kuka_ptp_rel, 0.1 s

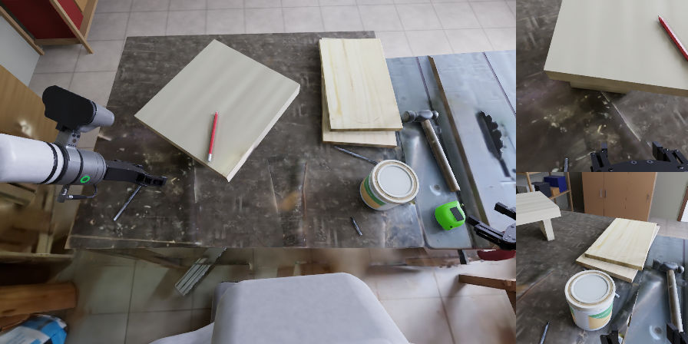R joints -22 101 -26 -99 -90 -103 119, 236 -421 173, 74 30 -60, 39 -92 3, 62. L joints -20 -68 82 110 100 96 -186, 331 276 159, 29 -24 -93, -46 -89 9, 62. Camera 123 39 677, 38 0 -92, 0 -100 0

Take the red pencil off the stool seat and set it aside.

L: PTP_REL {A1 -6.73, A2 0.68, A3 1.65, A4 -2.25, A5 -2.23, A6 2.95, A7 -3.80}
L: GRIP(61.7)
